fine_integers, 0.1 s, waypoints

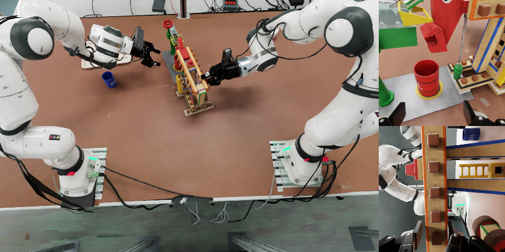R 320 -76 212, -29 96 -1, -3 -2 -100, 41. L 548 139 104, -1 -82 -57, -100 0 2, 86. Camera -257 11 1030, 39 -1 -92, -5 -100 -1
31965,-7647,21154,-15684,-2073,2599,4086,54809,13895,10419,16474,-16255,8460,8563

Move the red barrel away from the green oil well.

31954,-7632,21164,-15687,-2027,2632,3982,57169,10931,8867,16414,-15858,9067,8561
